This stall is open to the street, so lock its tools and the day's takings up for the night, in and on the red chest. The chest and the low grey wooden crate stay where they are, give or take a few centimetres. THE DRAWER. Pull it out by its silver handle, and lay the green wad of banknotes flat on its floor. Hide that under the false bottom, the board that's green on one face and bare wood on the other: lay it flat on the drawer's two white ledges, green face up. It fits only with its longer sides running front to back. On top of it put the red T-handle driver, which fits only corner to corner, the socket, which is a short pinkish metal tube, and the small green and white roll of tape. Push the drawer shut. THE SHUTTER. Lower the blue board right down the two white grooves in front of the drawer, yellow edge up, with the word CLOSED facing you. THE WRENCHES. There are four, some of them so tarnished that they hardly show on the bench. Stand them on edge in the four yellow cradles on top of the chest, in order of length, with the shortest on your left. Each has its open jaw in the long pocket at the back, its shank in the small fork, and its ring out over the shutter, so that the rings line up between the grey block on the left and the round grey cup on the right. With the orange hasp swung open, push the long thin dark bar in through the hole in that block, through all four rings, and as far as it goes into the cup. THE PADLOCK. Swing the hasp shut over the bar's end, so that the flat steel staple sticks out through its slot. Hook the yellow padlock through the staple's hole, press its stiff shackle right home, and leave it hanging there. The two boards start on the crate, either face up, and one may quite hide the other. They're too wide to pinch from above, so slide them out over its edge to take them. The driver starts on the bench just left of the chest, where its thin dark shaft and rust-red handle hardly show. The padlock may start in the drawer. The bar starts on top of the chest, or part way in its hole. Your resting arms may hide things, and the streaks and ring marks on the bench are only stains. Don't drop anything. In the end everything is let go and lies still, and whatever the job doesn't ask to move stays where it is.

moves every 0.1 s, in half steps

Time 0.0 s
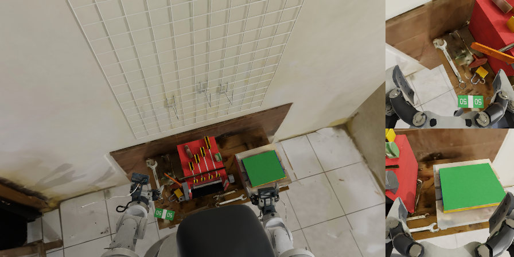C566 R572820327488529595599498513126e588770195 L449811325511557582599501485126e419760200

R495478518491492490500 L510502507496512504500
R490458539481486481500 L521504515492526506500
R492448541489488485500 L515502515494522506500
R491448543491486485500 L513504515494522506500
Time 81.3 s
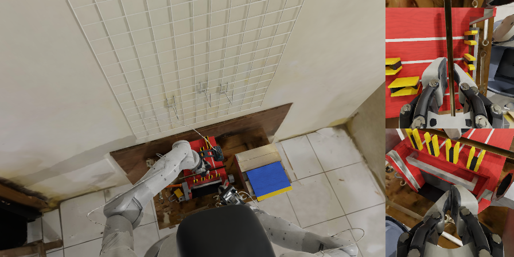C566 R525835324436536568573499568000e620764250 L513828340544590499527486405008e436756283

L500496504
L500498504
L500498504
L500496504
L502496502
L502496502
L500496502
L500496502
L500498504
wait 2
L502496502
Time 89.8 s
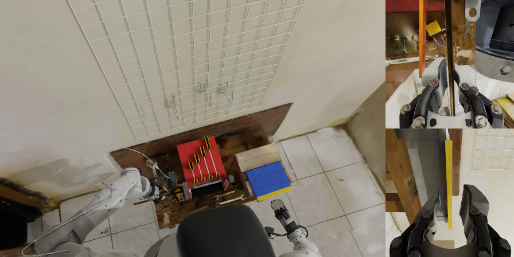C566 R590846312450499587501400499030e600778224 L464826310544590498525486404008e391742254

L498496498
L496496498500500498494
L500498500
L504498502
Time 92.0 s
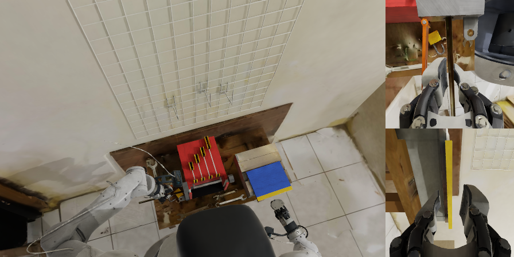C566 R590846312450499587501400499030e600778224 L470825312545589498524486404008e394745257

hold
hold
R493500512502500500500 L498502500500500498494
R487502521 L500504500502500496494
R485500525 L500504498
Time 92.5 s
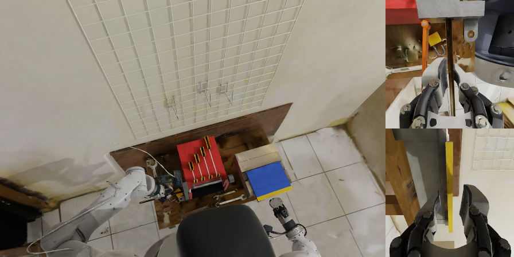C566 R589847314450499587501400499030e599779225 L470826312546589499524486404008e393745256

R487500521 L496504498502500496494
R491500513e480510505 L496502500
R493500510e476510503 L494502498
R501496516 L496502500500500496494
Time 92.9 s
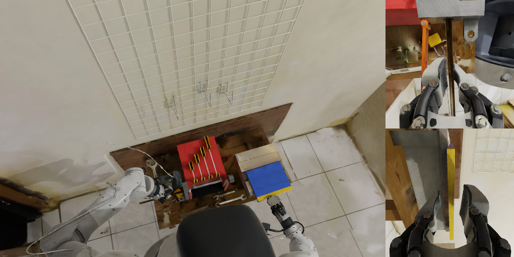C566 R587847316450499587501400499030e596780226 L470826312548588499524486404008e393745256

R497496516 L496504498
R493498514 L496504500502500496494
R493498512 L496504500
R494498508502500498470 L496502498500500498516
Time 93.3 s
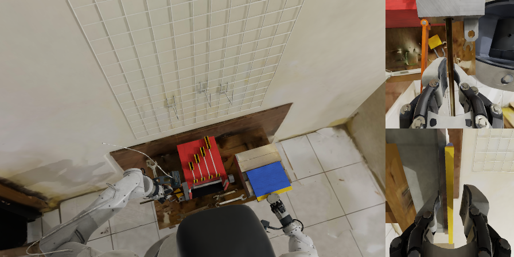C566 R586847319451499587501400499030e596781227 L470827312550586500524486404008e393745255

R496500504502500498470e488504503 L496500498500500500516
R496498500502498500482e488504503 L496500498500500500512
R502498502500500500492 L496502498
R504498502500500500492
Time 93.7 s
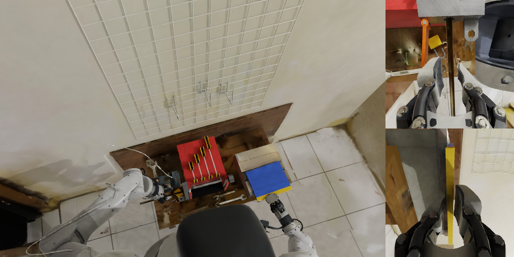C566 R585847319450499587500400498009e594781228 L470827312551586500524486404022e393745255

R502498502500500500492 L496502498
L496502498
L496500498
hold
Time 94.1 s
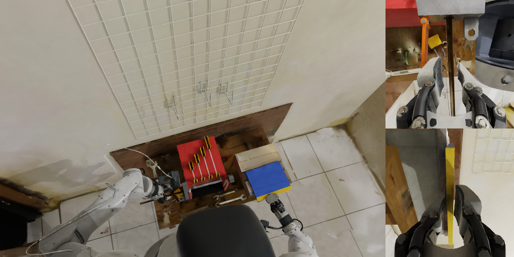C566 R585847319450499587500400499009e594781227 L470827312551586500524486404022e393744255

hold
hold
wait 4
R498476504496500500492 L484470497502498498512
R498452508492500500492 L466440496504496498512
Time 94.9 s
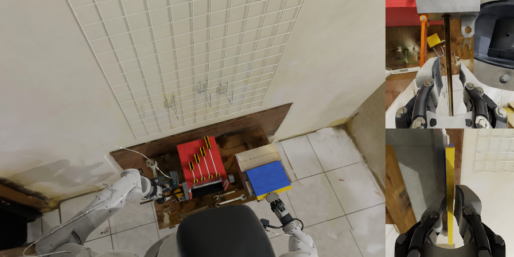C566 R586846320451500587501400501009e595781225 L469825311551586500524486404026e391743254

R493436520484498497492 L475454489510488491508
R488436531472498496492 L497480478515482483500
R487448525482498497492 L502500470509488487500
R485448525482498499492 L500500472509488487500
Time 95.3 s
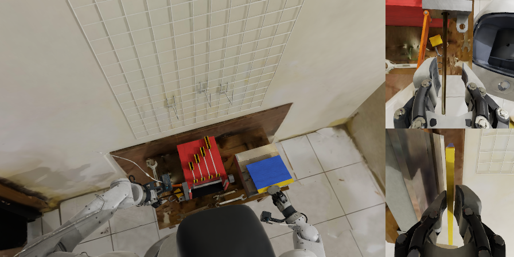C566 R584834326451517585499402519009e601774212 L466818308559580514533492406034e385735245

R488452531470498498492 L505494476513484483500
R492448529482496497492 L500500474507488490500
R490446531482498499492 L502500472509488487500
R490450533470500498492 L504494474515482483500
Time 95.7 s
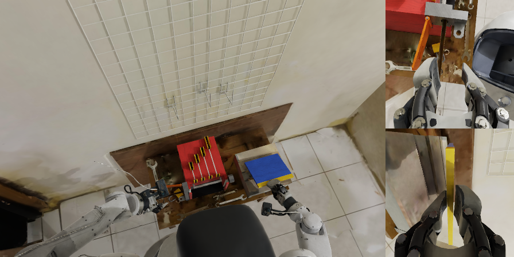C566 R583826331451535580498408539009e606770210 L467817305565571528542497409034e382730239

R490446531482498497492 L500502470507486490500
R488446531482498497492 L502502470507488488500
R486446533472498496492 L504496474515484483500
R488444533484498497492 L500504470507488488500
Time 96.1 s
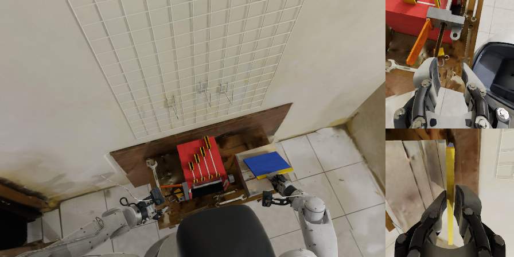C566 R581817337451549572495416554009e612768215 L468816300568561540551500414034e380726234

R484442529484498495492 L504502468507486488500
R477446523471498492492 L502496474515480483500
R479444525486496493492 L504504470507488488500
R475444522487496491492 L502506470507488488500
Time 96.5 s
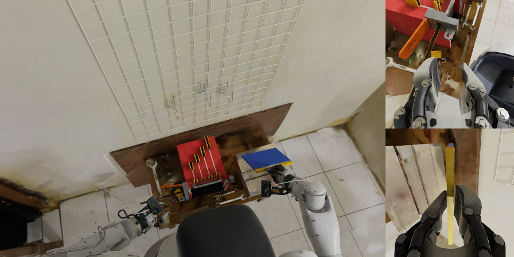C566 R578808340454563562490427567009e616767224 L468815296569550552560501420034e381726231

R469448512473498488492 L502496474515482483500
R469444518486496493492e564450564 L502504470507488488500
R473452510485494485492e581416575 L502506472505488488500
R464454500477494481492 L503498478513482485500
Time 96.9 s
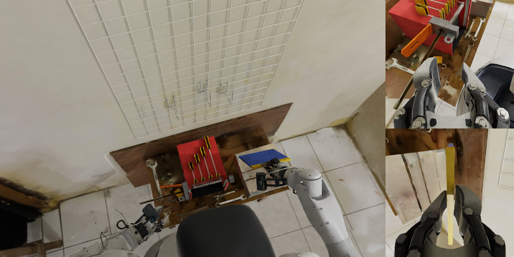C566 R571799342457574551485438577009e626757237 L469814292567538564569501427034e382728227

R470454502483492481492e561398589 L504504474509486487500
R472452504481494479492e538404594 L503506484502494494500
R464446504477494479492 L500504496
R468448506483494483492
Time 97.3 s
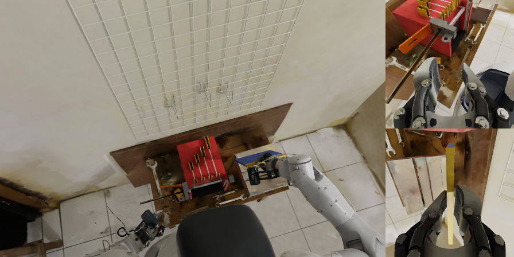C566 R565792342463584540477450584009e634742253 L469814289566534567571500430034e383731225

R470444508481494479492e496414598
R467436510477494477492
R471442510481496479492e478416593
R467438510481496477492e462422594
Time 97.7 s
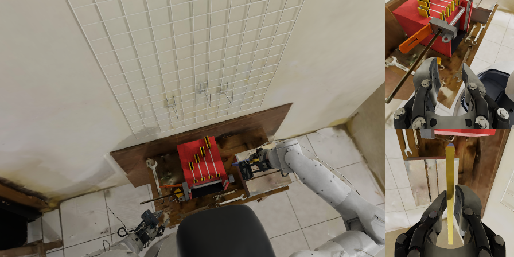C566 R557782340474594522469470590009e631727272 L469814289566534567572500430034e383731225

R459438510481496479492
R463454510485496485492
R456466505487498489492
R446476493483500489492e447434557
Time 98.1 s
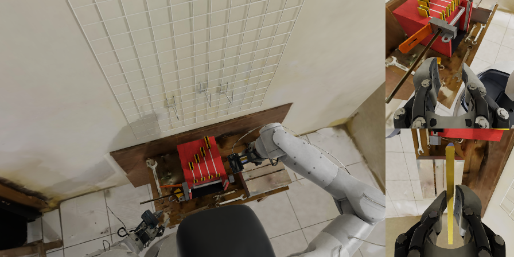C566 R550775340482598511465484592009e623717285 L469814289566534567572500430034e383731225

R456482495490500493492e460438538
R464494494496502494492
R449504483494504498492
R447506481494500498492
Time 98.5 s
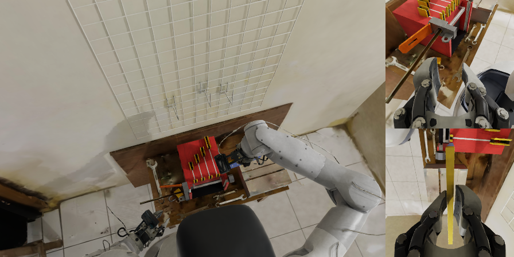C566 R539773337485599504465491593009e615709292 L469815289566534567572500430034e383731225

R451512481496502500492e467468522
R445520477496506502492e465468520
R440522473496504500492
R461514484
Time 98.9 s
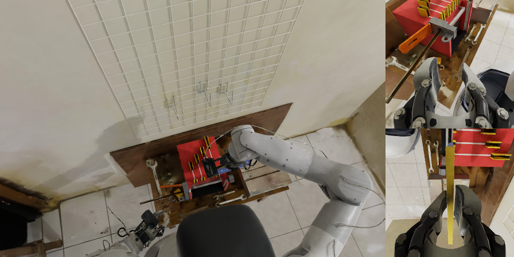C566 R528777332485599501468494594009e607705297 L469815289566534567572500430034e383731225

R457514481496502502492
R447518477496504502492
R436522470494502502492e457492523
R455514481e467488514
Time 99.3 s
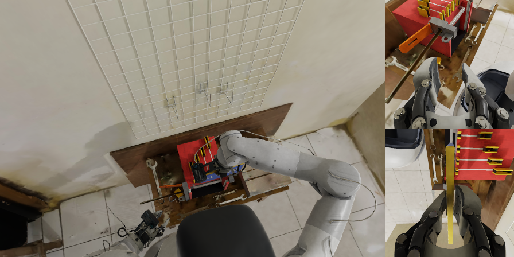C566 R517780327483599498470497595009e601705300 L469815289566534567572500430034e383731225

R469512490498504500492
R469510492
R467510486498502502492
R471510488
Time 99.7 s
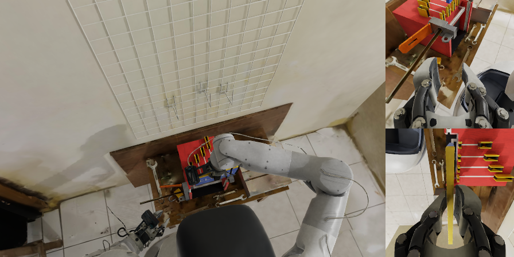C566 R512782325483599498472497596009e596705302 L469815289566534567572500430034e383731225

R477508491498502502492
R482504495
R484504497
R484504495
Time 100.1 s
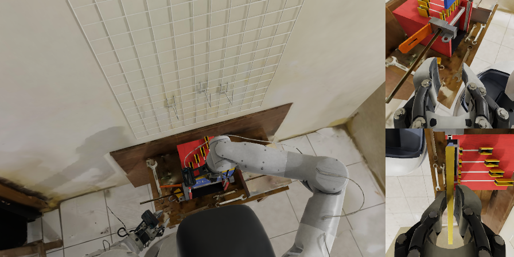C566 R509784323482598497472498596009e594706303 L469815289566534567572500430034e383731225

R484504495498502502492e486492503
R484502497e486490503
R490502501
R494500502
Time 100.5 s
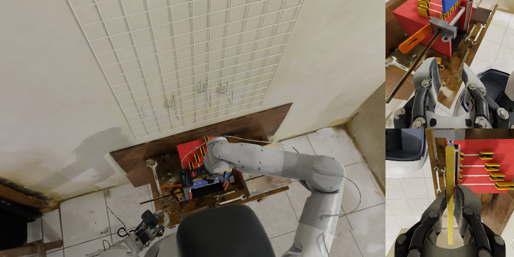C566 R506784322482598497473498596009e592705304 L469815289566534567572500430034e383731225

hold
hold
hold
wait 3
R500512498498500498492
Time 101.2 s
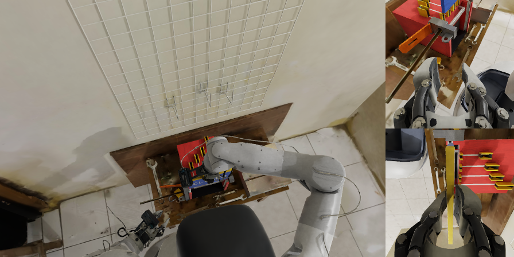C566 R506784323482598497473498596009e592705304 L469815289566534567572500430034e383731225

R502524498
R502536496
R502538498
R500530498
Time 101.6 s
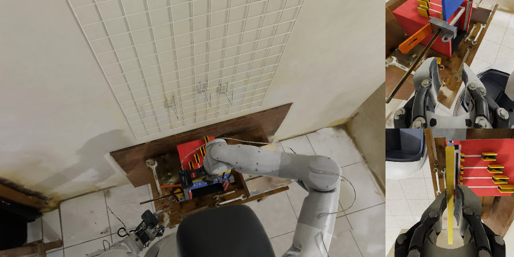C566 R506790323482598496473499596009e591708304 L469815289566534567572500430034e383731225

R500524498
R500520498
R502520498
R502518498
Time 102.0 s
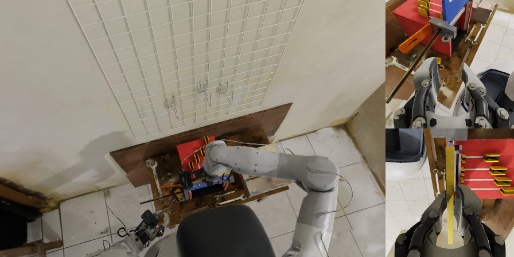C566 R506794322482598496473499596009e591710305 L469815289566534567572500430034e383731225

R500518500
R500518500
R500514498
R502508498
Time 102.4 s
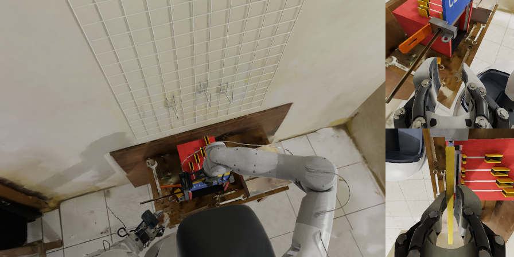C566 R506797322482598496473499596009e590711305 L469815289566534567572500430034e383731225

hold
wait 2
R500508500
R500512500
R502514500
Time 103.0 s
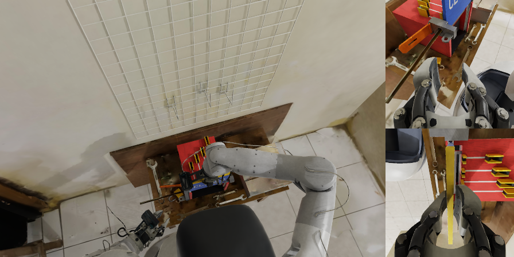C566 R506798323482598496473499596009e590712305 L469815289566534567572500430034e383731225

R500514498
R500514498
R500514500
R500514500
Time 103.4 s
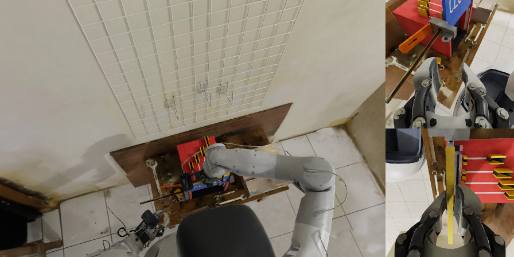C566 R506801323482598496473499596009e590714305 L469815289566534567572500430034e383731225

R500514500
R500510500
R500504500
hold
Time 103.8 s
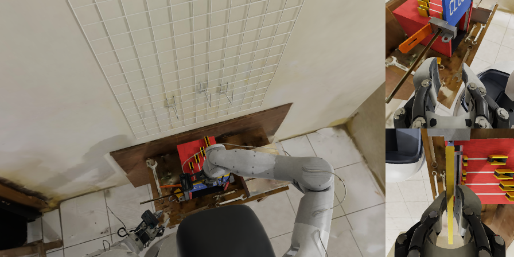C566 R506802323482598496473499596009e589715305 L469815289566534567572500430034e383730225

hold
R500520500498500498492 L485492511490488507500
R500538498 L469482522479478513500
R502558498 L464472530477476511500
R502568498 L460470534477474511500
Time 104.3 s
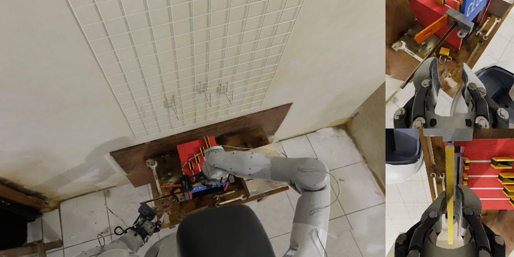C566 R506811323483598495473500596009e588719305 L462812294551549571582496443034e380724227

R502572496 L456476543477474511500
R502572496 L457478551478476507500
R502544498e496536496 L474484538488486505500
R502536498e498532494 L472488542490488505500
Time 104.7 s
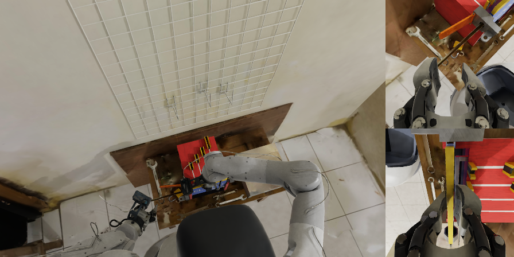C566 R506822323483598495473500596009e585726305 L455810301537562569590493457034e379718230

R500538498 L461498548482480503500
R502536498 L465492552488484505500
R500528498 L471500554488484503500
R500524498 L467512558482480503500
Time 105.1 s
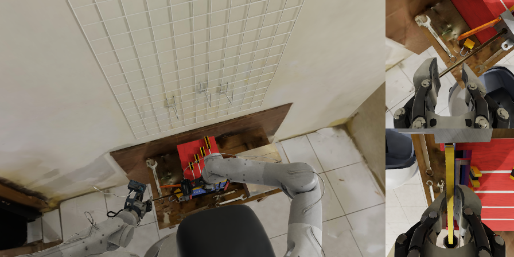C566 R506828323483598495473500596009e584730305 L448812310527572565595491471034e379720232

R502522498 L468508560486482503500
R500512498500498500514 L473514560486482501500
R500504498500498500507 L476530562484480501500
L479528559486482501500
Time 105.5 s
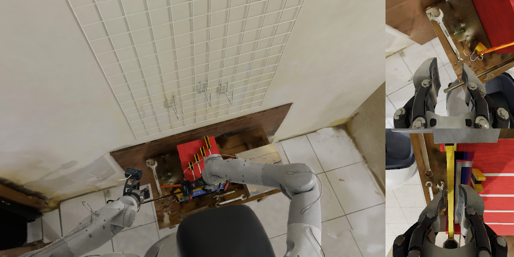C566 R506830323483598495473500596017e584731305 L442817321517580558598489485034e382730235

L485534555484482501500
L489544553482480501500e538576530
L495546548484482501500e540570534
L499548546484482501500
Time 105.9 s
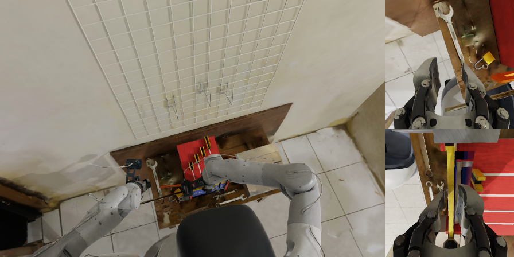C566 R506830323483598495473500596016e584731305 L440826330509587549599489500034e389743241

L502556542482482503500
L508556538482482503500
L512558533482482503500
L514562531482482503500
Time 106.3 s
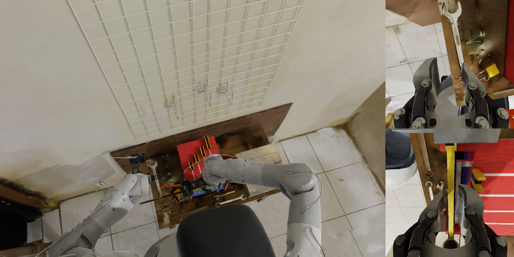C566 R506830323483598495472500596016e584731305 L442838337502593538599492514034e399753251

L516562527482484503500
L509538519488490503500
L509530514490492503500
L509532512490492505500e541522522
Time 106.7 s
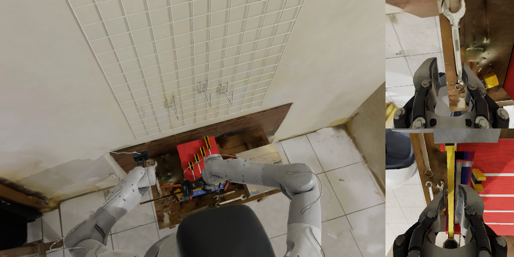C566 R506830323483598495472500596016e584731305 L444847340497596529597496522034e407758259

L513532509492494502500e543522519
L510526507494492500500
L502520508494494500500
L504514508494496500500
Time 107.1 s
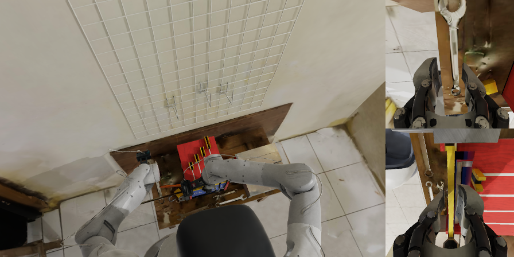C566 R506830323483598495472500596016e584731305 L446852341495597524596498527034e414761262

L504512506
L506512504496498502500
L504512504496496502500
L504512506
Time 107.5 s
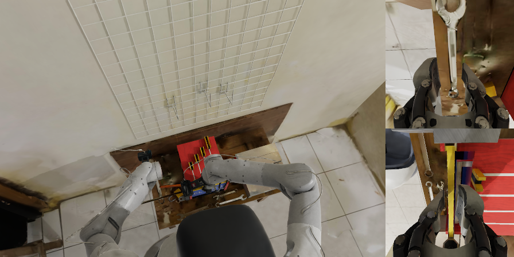C566 R506830323483598495472500596016e584731305 L447855342494597521596500529034e417762265

L502508504498498500500
hold
hold
hold
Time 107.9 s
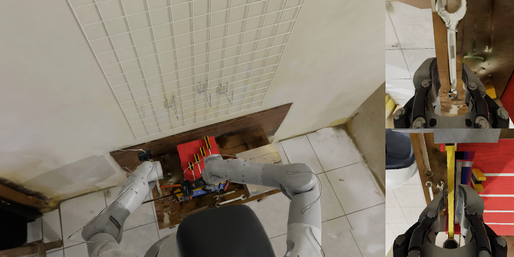C566 R506830323483598495472500596016e584731305 L447856342494598521596500529034e419762266

hold
R500470500 L500528506
R498440500 L501558512498498500500
R496446506 L500548508
R499460510496508504509 L496534508
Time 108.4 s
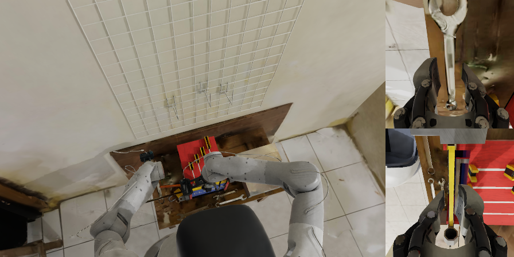C566 R506822322482598494473501596017e586727305 L448864344494598520596500530034e425763268

R502466508490516503509 L495536512
R503472516486526503506 L496526504500498500467
R501482520482532505500 L498508500500498500467
R505490522480532503500 L498502500500500500479
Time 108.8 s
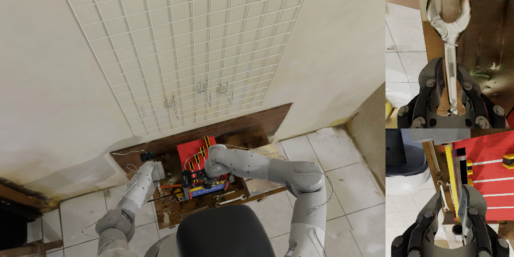C566 R506818324478596485490513599024e588726305 L448868345493598520595500530018e429764270

R503492518480532503500 L498500500500500500484
R503492518482534503500e510522493 L498500500500500500484
R505492518480534503500e512522491 L498500500500500500484
R501492514478532505500 L492476498
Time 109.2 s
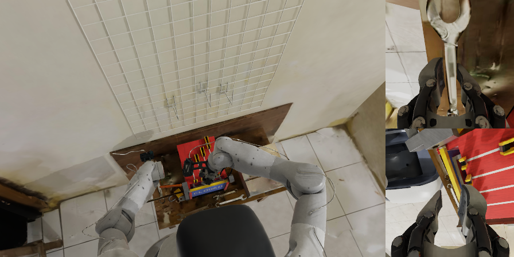C566 R507816326471593477512527596024e589729304 L448867345494598520595500530018e427763270

R501492518480532503500 L486452495500504500490
R505492516484528503500 L464442496502510500490
R505494514486524503500 L449448491502516500490
R505494512486522501500 L439452486502518502490
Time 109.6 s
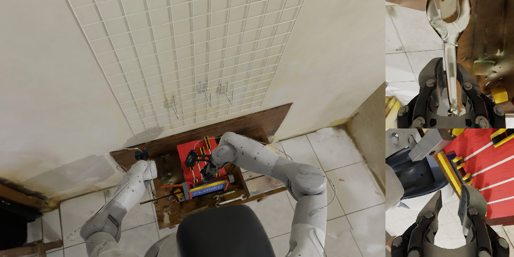C566 R507814328465590472526537589024e590731303 L442858343495598520597500524018e417761266

R502498508492514500500 L463470492502510502490
R502496508492514502500 L465468492500510500490
R500494508488520503500 L457458489500516498490
R503494512486522501500 L435450488502516502490
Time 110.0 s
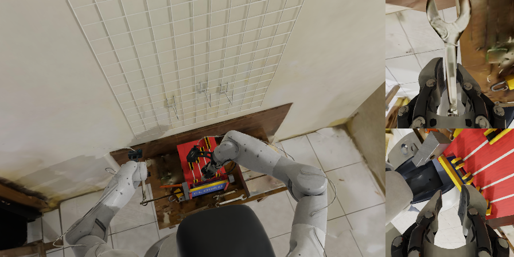C566 R507813329460587470537545581024e591732302 L432850340497598520599500512018e407756262

R502498508492514500500 L457466493502510502490e467484478
R503498510492514500500 L472460494500508500490e473484480
R503494510488520503500 L472444494500508498490
R505494512486522503500 L462434498502508500490
